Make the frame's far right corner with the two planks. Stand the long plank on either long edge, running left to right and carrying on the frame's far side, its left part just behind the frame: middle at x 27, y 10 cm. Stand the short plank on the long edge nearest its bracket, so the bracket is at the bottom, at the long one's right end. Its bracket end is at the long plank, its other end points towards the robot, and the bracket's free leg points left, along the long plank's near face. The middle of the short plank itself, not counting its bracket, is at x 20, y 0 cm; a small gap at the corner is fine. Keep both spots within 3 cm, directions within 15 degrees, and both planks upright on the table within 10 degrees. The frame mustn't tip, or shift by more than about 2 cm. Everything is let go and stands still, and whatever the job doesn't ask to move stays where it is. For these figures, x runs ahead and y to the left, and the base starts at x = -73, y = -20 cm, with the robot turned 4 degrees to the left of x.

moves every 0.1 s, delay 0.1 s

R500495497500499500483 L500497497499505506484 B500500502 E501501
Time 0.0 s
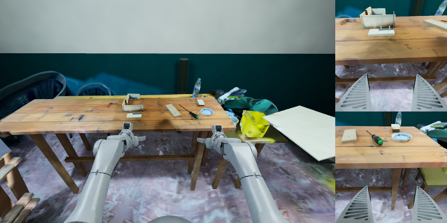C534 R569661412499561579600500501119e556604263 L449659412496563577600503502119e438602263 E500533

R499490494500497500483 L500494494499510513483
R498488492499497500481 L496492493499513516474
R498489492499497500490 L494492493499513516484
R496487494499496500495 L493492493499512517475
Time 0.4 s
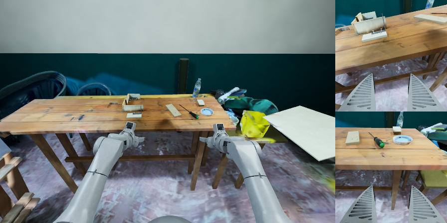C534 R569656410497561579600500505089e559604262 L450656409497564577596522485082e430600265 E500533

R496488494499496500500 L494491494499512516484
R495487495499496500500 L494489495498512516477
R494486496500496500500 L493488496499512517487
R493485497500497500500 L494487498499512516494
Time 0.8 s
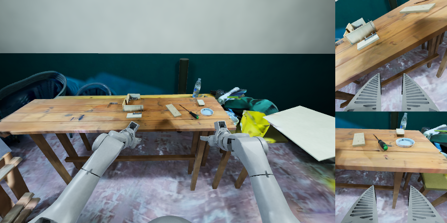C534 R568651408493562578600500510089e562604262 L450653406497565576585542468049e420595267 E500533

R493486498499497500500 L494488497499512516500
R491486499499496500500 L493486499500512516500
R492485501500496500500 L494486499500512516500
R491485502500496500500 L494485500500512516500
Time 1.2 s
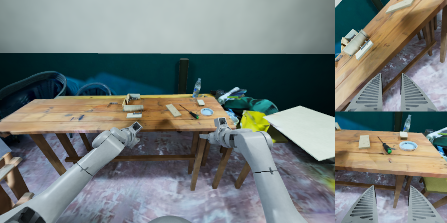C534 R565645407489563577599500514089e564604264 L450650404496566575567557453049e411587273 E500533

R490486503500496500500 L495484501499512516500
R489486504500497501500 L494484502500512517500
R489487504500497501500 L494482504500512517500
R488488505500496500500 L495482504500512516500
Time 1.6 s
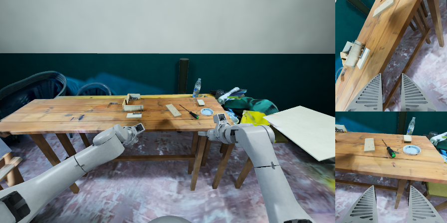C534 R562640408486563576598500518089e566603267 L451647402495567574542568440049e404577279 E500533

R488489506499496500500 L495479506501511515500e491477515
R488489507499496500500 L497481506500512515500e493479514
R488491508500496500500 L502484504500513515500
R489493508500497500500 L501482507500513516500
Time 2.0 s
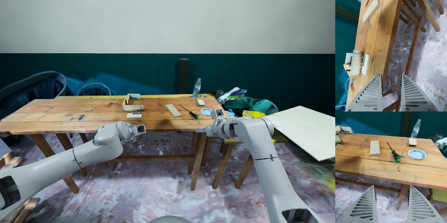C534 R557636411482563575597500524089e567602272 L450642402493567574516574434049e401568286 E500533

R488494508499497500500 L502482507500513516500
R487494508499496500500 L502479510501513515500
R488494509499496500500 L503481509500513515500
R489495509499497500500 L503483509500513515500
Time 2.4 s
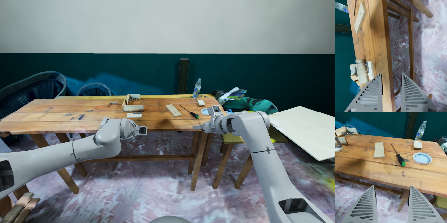C534 R553634414478564574596500528089e568600277 L451638403492567573487572432049e399559291 E500533

R488495510499497500500 L503483511500513515500
R487496510499496500500 L503486510500513515500
R488496510500496500500 L503486510500513516500
R488497510500497500500 L503488509500513516500
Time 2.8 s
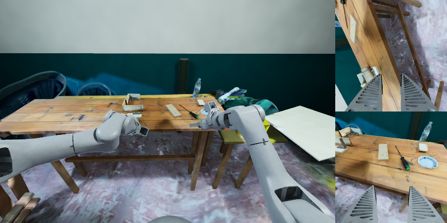C534 R548632417475565572595500532089e568598282 L453634406491567574459566436049e399553296 E500533

R487497510500497500500 L504488510500513515500
R486496510499496501500 L504490510499512515500
R487496511499496501500e505492514 L504491511499512516500
R489497512500497500500 L506491511499513516500
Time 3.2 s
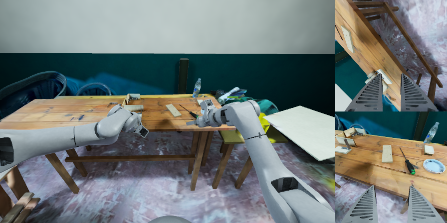C534 R542631421471565570593502537089e568595286 L454631409490566574436553445049e400548299 E500533

R491497512500497499500 L506491511499513516500
R489498511500497500500 L506492511499513516500
R488497512500497500500 L506493511499513516500
R487499511500496500500 L506494511500513516500
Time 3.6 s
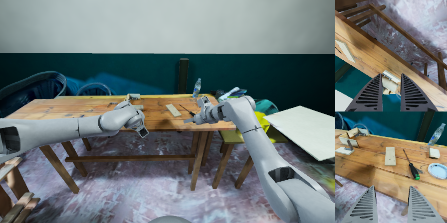C534 R539631425469566569591501540089e569593291 L456629412489566575417535457049e403543303 E500533

R486498512500496500500 L506495512500513516500
R493498508 L503497507499508509500e505487509
R493498507500498501500 L503496507499507508500e505486508
R491500506 L504494509500508509500
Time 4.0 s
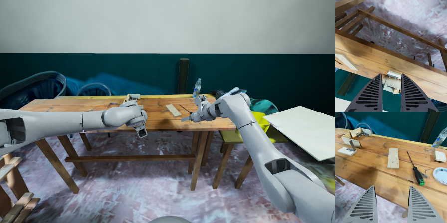C534 R535630428466566567590501544089e568590294 L458628415489565575407521469049e405540306 E500533

R492500506500498500500 L505495509500508510500
R493499504e504495506 L503498506500505506500
R495499504e505495506 L502498505500504505500
R499500505500499500500 L501500504500505505500
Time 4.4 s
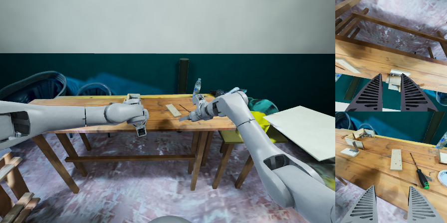C534 R532630430465566567589501546089e569589296 L459627417489564576404511476049e407537309 E500533

R497500505 L502499504500505506500
R496500505500498500500 L502499504500505506500e506491506
R494500504 L502499505500505506500e506490507
R496500504 L502495507500504504500
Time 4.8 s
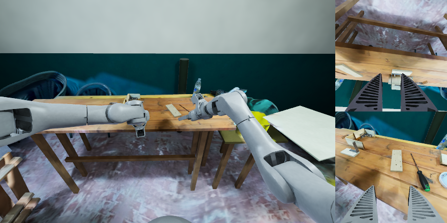C534 R531630431464566566588501547089e570587297 L460628418489564576402503483049e408535310 E500533

R497500502 L502497504
R497500501
R498500500
R498501500
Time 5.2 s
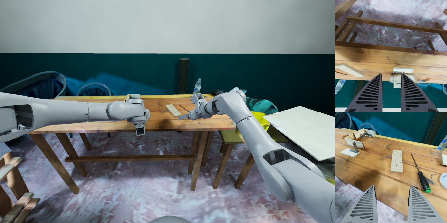C534 R531630432464566566588501547089e569587298 L460627419489564576401502485049e409533311 E500533

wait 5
B504503498
B508505496
B512508495
B516511495
B518512495
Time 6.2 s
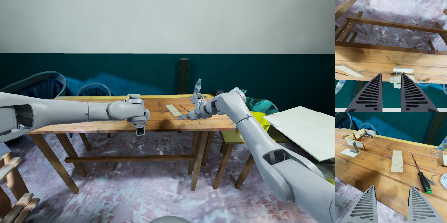C534 R530630433464566566588501547089e569587299 L460627420490564576401502485049e408533312 E500533

B519513494
B519513494
B519513494
B519513494
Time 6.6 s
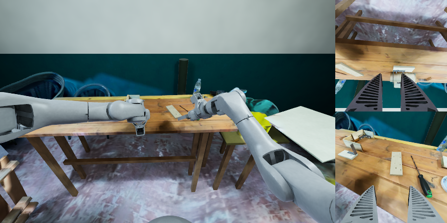C533 R532628432464566566588501547089e570585298 L462625420490564576401502485049e410531312 E500533

B519513494
B519513494
B519513494
B519513494
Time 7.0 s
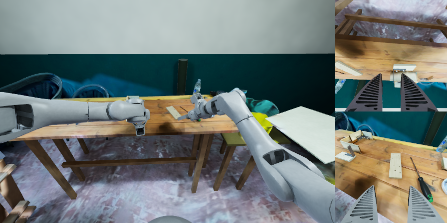C533 R529624431465566567589501545089e564581296 L458620420491564576401502487049e404527313 E500533

B519513494
B519513495
B518514495
B518514494
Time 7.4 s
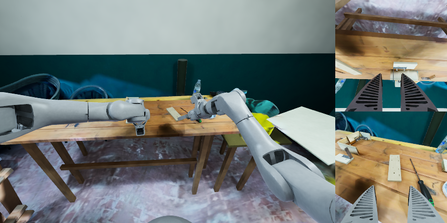C534 R529631432463566566588501548089e568587299 L458627419489564576401502485049e408534311 E500533

B518514494
B519513494
B519513494
B519513494
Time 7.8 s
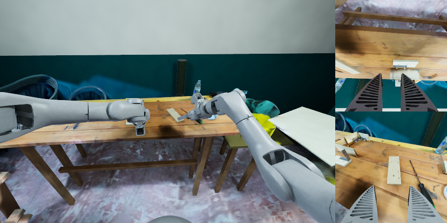C534 R532629433464566566588501547089e570586299 L462626421490564576401502486049e409532313 E500533

B519513494
B519513494
B519513494
B519513494
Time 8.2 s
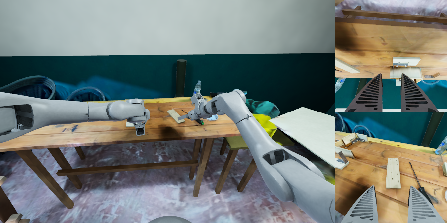C533 R531627434464566566589501546089e568584299 L460624422490564576401502486049e407530314 E500533

B519513495
B519513495
B519513494
B518513494
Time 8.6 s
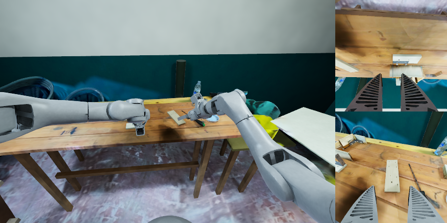C534 R530629433464566566588501547089e568586298 L460626420490564576401502486049e408532313 E500533

B518513494
B514511496
B510508498
B507505499
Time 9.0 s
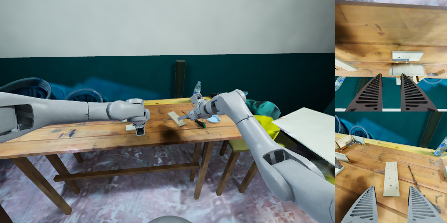C534 R527631430464566566589501546089e564588295 L457627418491564576401502486049e404534310 E500533

B504503499
hold
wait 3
R497509505 L499508504
R495517509499499500500 L497516508
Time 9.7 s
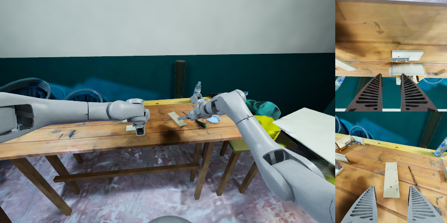C534 R529631430464566566589502546089e566586296 L459627419491564576401502486049e407533311 E500533

R495519511 L497518509500499501493
R496516511 L497516510501499501493
R495515509501499499494 L499512510501500500492
R497514507500499499494 L498511510
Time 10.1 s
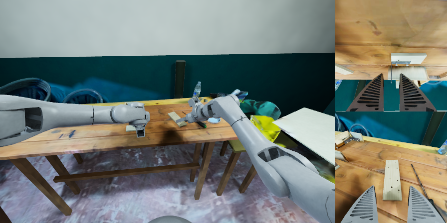C534 R527639434464566565588501547086e564585297 L458633422490564576401501486040e410535313 E500533

R499507505 L499506507
R499505504 L499506505
R498507504 L499506506
R499507503 L499505505
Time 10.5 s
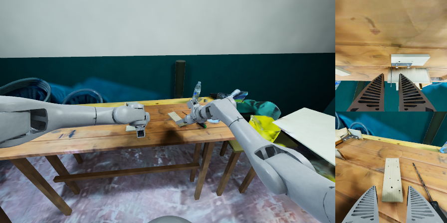C534 R526642435464567565588502548082e562584298 L457636425490564576401501486038e411537313 E500533

R500505503501500500496 L500504504501500500493
R500504503 L500504504501500500493
R501506501 L499504505
R501506500 L500502504
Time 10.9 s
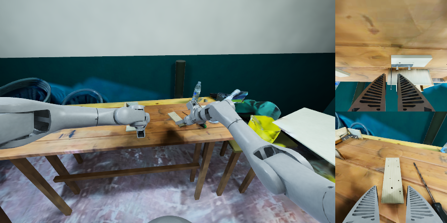C534 R525644436463566565588502548078e562584298 L457637426490564576401501486030e412538314 E500533

R501506501 L500501504
R500507501 L499502505
R500506501 L499503505
R501503502 L500502503
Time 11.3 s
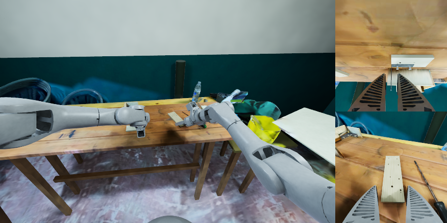C534 R525646436463566565588502548078e561584298 L457638428490564576401502486030e413538314 E500533

R502501501
R501499501
R501499501
R501499501
